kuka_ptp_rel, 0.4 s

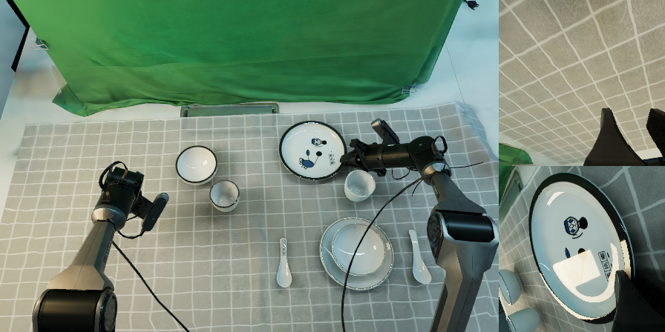R joints -7 135 -94 51 48 -15, 506 -204 29, 29 63 -72, -28 -66 -69, 9. L joints -1 97 -66 24 56 104, 345 363 104, 15 33 -93, -90 44 2, 35. Camera 30 37 971, 44 2 -90, 1 -100 -2

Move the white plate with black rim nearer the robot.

R: PTP_REL {A1 -0.19, A2 -3.66, A3 -1.79, A4 -3.06, A5 3.38, A6 5.30}
R: GRIP(0.0)
L: GRIP(35.7)
